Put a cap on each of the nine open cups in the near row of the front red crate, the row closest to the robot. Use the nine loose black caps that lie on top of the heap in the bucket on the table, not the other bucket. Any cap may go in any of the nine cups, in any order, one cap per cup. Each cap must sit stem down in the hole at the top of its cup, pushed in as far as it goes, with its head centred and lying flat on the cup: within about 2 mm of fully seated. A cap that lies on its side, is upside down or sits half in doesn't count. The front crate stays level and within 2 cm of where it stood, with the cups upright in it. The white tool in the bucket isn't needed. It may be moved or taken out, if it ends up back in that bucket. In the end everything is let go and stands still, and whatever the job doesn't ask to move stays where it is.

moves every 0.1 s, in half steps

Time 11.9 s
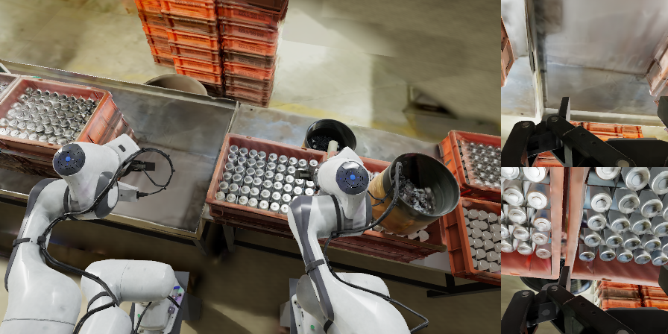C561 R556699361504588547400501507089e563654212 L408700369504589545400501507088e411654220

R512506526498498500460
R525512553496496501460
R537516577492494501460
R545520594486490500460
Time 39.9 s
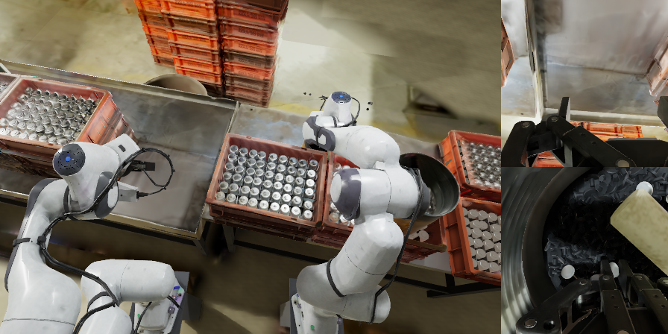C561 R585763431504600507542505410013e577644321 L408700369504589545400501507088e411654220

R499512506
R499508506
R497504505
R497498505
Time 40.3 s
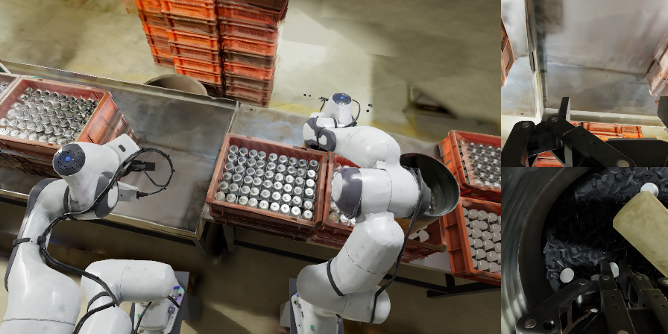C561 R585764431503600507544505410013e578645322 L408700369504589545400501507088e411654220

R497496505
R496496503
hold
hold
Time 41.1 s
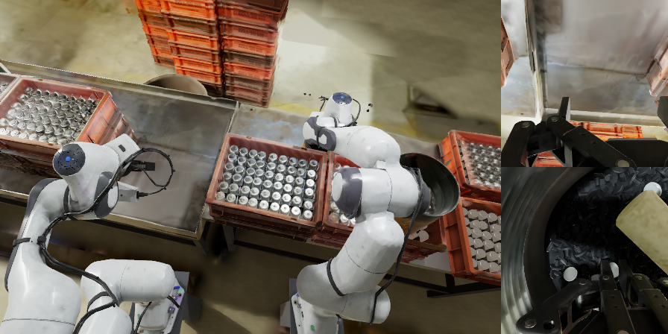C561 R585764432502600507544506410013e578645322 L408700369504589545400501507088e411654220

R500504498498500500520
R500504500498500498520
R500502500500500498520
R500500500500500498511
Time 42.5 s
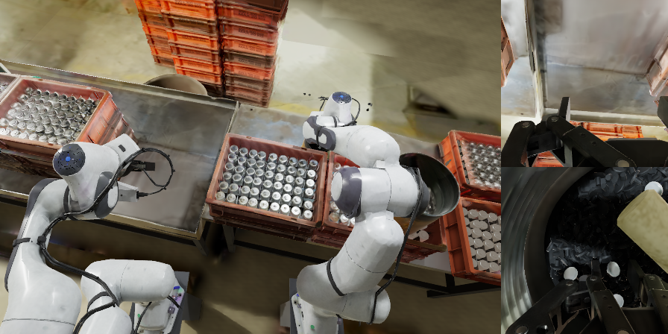C561 R585764432502600506543505410033e578645322 L408700369504589545400501507088e411654220

R504478499495536507500
R502482498494546511500
R500486498494550513500
R500490500494552513500
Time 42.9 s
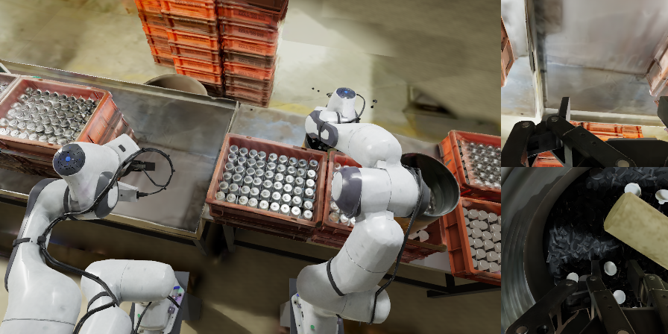C561 R586761432500600503524503403033e578645322 L408700369504589545400501507088e411654220

R498492502496554515500
R499496504496554515500
R499498504496554515500
R499502504496554515500
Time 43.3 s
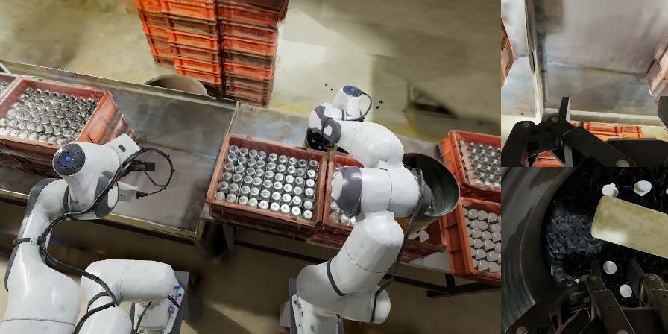C561 R586760432494600502497502400033e579645322 L408700369504589545400501507088e411654220

R499504504499554516500
R499508504499554516500
R498508502501554516500
R500514500502540512500
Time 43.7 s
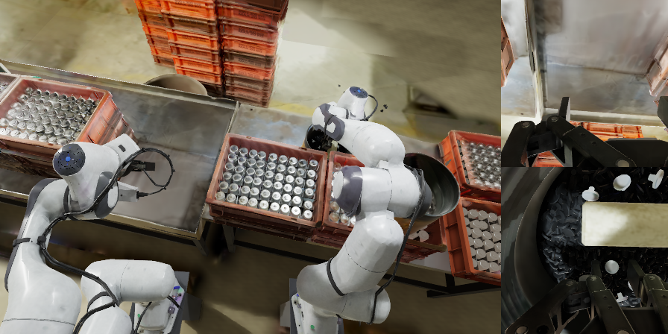C561 R587760432488599503472500404033e579646322 L408700369504589545400501507088e411654220

R500518498502528510500
R497522496503518506500
R497524494503512506500
R497524494503510504500
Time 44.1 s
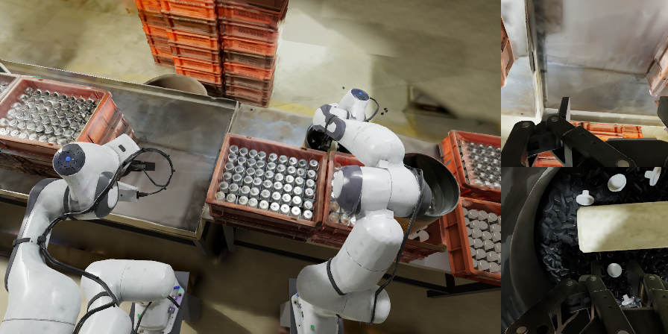C561 R587762432487599504466499406033e579646323 L408700369504589545400501507088e411654220

R499518494503508504500
R499512494503508504500
R499506494503506504500
R499504496503506504500
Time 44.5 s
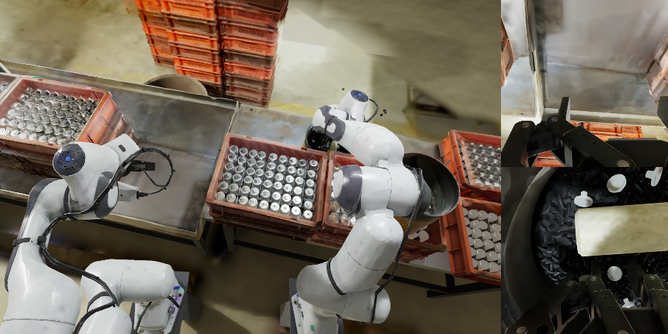C561 R586764432487599504466499406033e580647323 L408700369504589545400501507088e411654220

R499504496503506504500
R499504496503506504500
R499504494502506502500
R499502494
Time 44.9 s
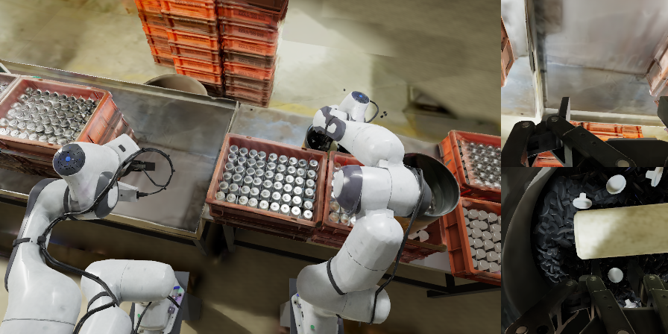C561 R587764432486599505464499407033e580647323 L408700369504589545400501507088e411654220

R497500494
R497496496
R497492496
R497492496
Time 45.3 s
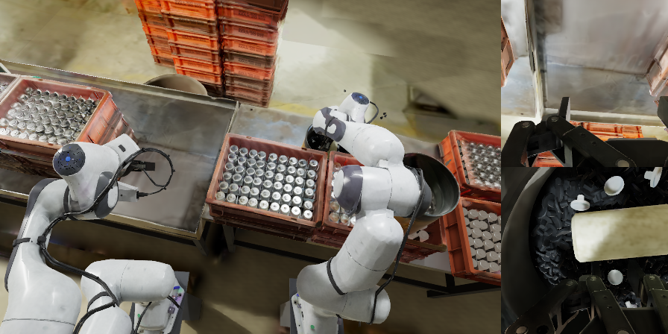C561 R587765432486599505463499407033e580646323 L408700369504589545400501507088e411654220

R497494496
R499496496
hold
hold
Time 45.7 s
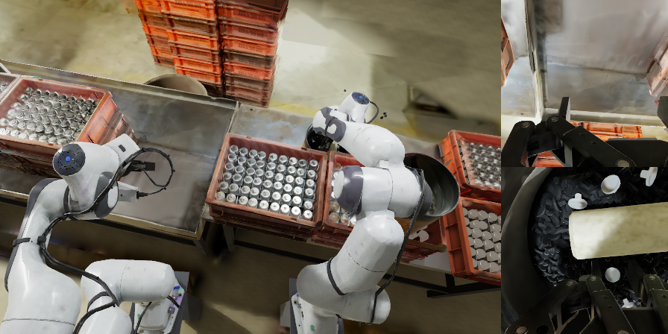C561 R586764431486599505463500407033e580646323 L408700369504589545400501507088e411654220

hold
hold
hold
R500500502500500500468
R500500502500500500468
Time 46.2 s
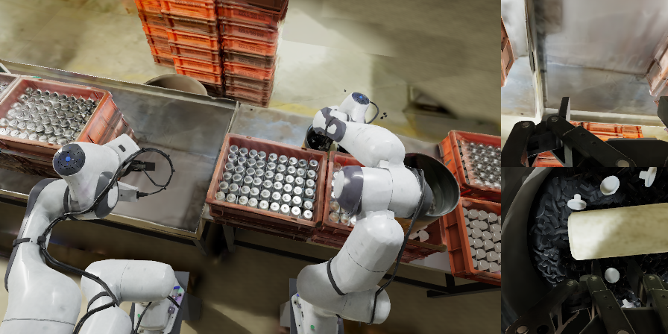C561 R586764431486599505463500407024e580646323 L408700369504589545400501507088e411654220

R500500502500500500469
R500500502500500500484
R500500502500500500487
R500500502500500500487
R500500502500500500487
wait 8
R504472499
R508444499500502500490
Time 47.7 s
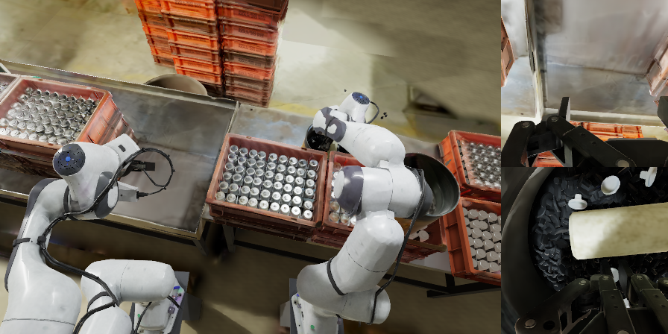C561 R587763431486599506462500407014e580645322 L408700369504589545400501507088e411654220

R509398493497510496490
R510364484495518493490
R511340478494526489490
R514332471491530483490
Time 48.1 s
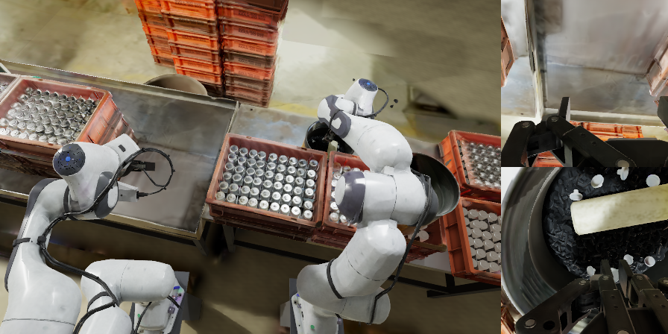C561 R587744431487599506453499412014e578640315 L408700369504589545400501507088e411654220

R502338463489532480490
R489346457487534480490
R455374446487536480490
R431398436486538478490
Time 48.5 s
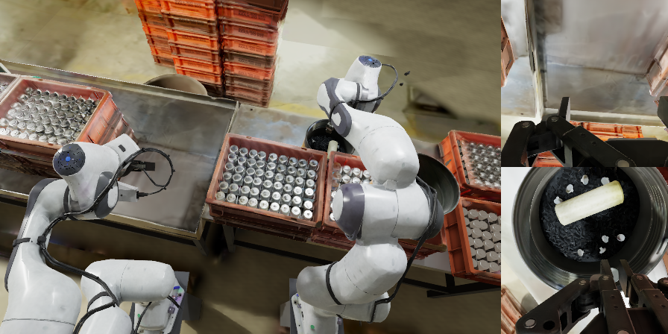C561 R582721425495600502437498422014e573635306 L408700369504589545400501507088e411654220

R423438435487536480490
R423466437487532482490
R430488440487528482490
R456500450490520485490
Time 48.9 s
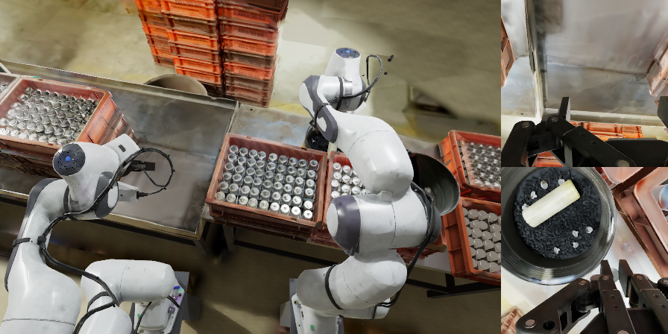C561 R568713417500600496425498434014e569632300 L408700369504589545400501507088e411654220

R456504450490520485490
R453504449490522485490
R445502444489526483490
R454500453492520485490
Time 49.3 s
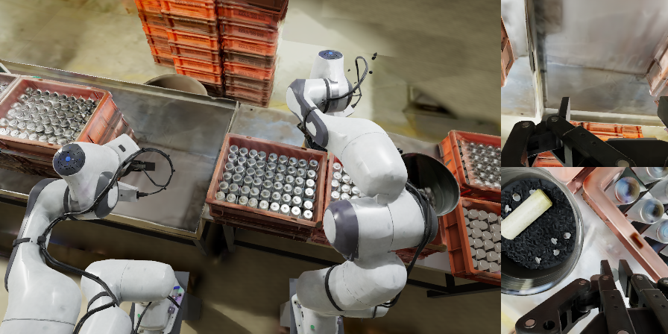C561 R557714411502600490417497444014e567632299 L408700369504589545400501507088e411654220

R452498451492520485490
R449498447490522485490
R443500444490526485490
R454500455492520487490
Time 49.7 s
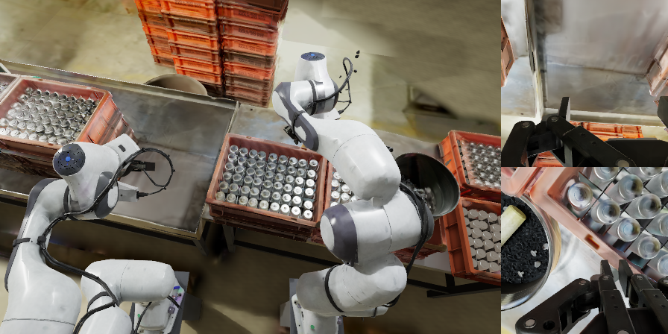C561 R547714404505599485411497455014e564631298 L408700369504589545400501507088e411654220

R450502453492520487490
R448502452490522489490
R439502447488526490490
R448502456491522491490
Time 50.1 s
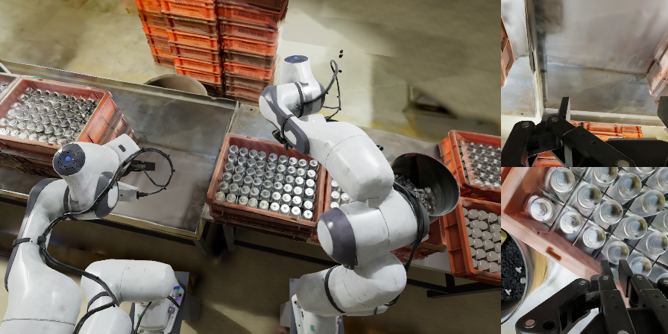C561 R537714398507598479406499465014e563631297 L408700369504589545400501507088e411654220

R442502455489522494490
R434502454489524496490
R425502451488526498490
R437502461489522498490
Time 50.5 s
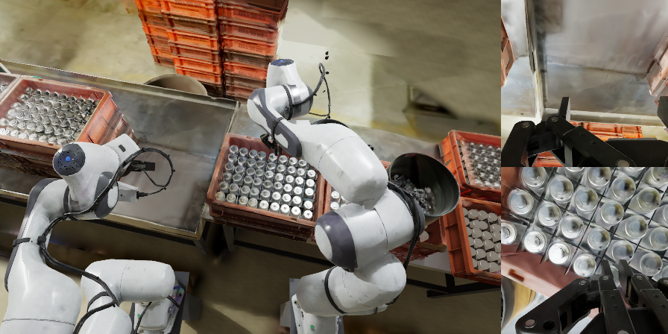C561 R527714391506596473403500477014e561631297 L408700369504589545400501507088e411654220

R437504461489522498490
R433506460488522498490
R424508457488524498490
R436508466488520498490
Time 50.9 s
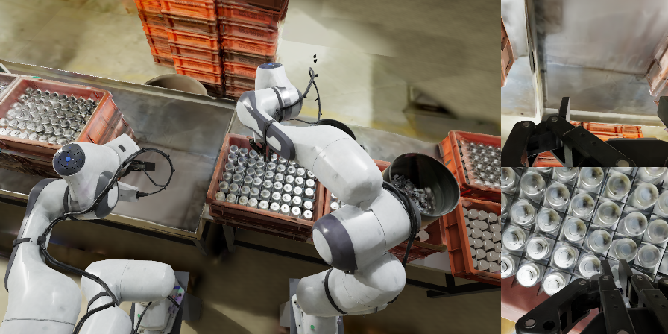C561 R517714384504595468401500488014e560631296 L408700369504589545400501507088e411654220

R432510466488520498490
R428510465488522500490
R421510460486524500490
R434508468488518500490
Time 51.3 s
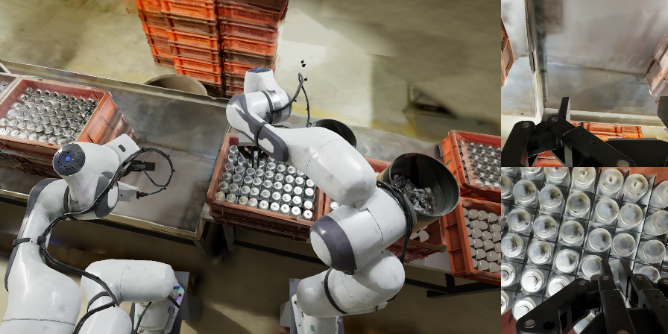C561 R506715378500593464400500499014e558632297 L408700369504589545400501507088e411654220

R434508466490518500490
R430508465490518500490
R421508460488520500490
R434510468490516500490
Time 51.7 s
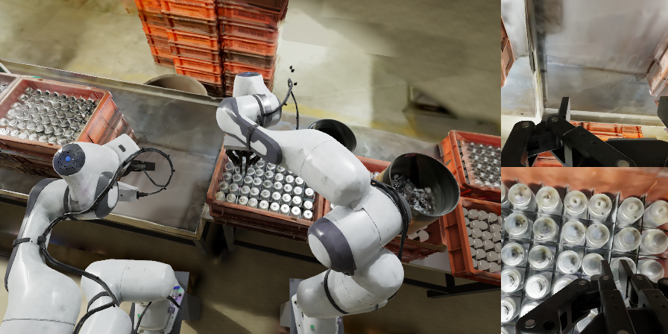C561 R495715372497591460400500508014e557632297 L408700369504589545400501507088e411654220

R436510470490516500490
R441512475492514501490
R444510479494514501490
R449512482494512501490
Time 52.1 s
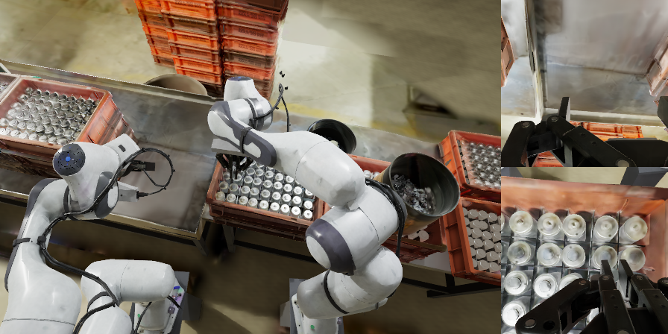C561 R487716367494590456401500514014e555632298 L408700369504589545400501507088e411654220

R460510488496510501490
R466512491496508501490
R471510495496506503490
R473510494498506502490
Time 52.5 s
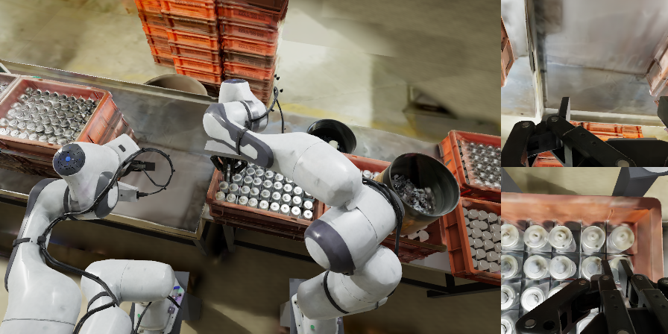C561 R483716364492589455402500517014e555633298 L408700369504589545400501507088e411654220

R473510494
R473510494498506500490
R475512494
R477512494
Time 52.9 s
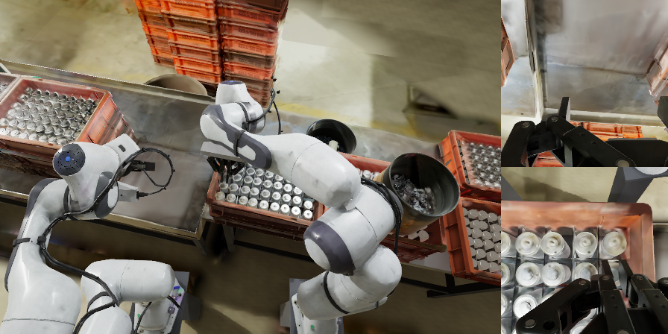C561 R480716363492589455402500519014e554633298 L408700369504589545400501507088e411654220

R482512499
R486512500
R490510504
R490510504
R490510504
R490510504
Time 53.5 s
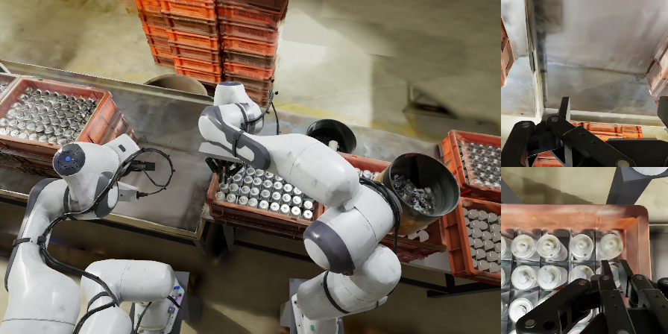C561 R478716362491589455402500520014e554633298 L408700369504589545400501507088e411654220

R492508503
R496506503
hold
hold
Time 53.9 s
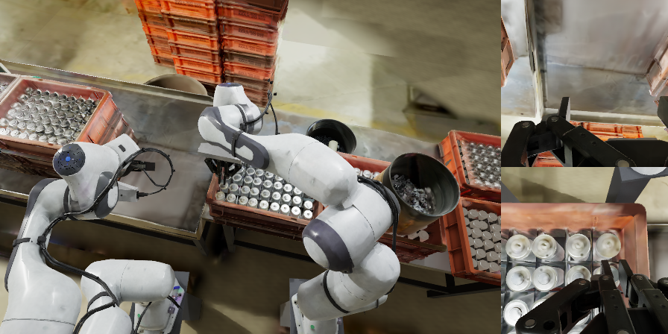C561 R478718363491589454402500520014e554633299 L408700369504589545400501507088e411654220

hold
hold
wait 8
R497508484
R494518473
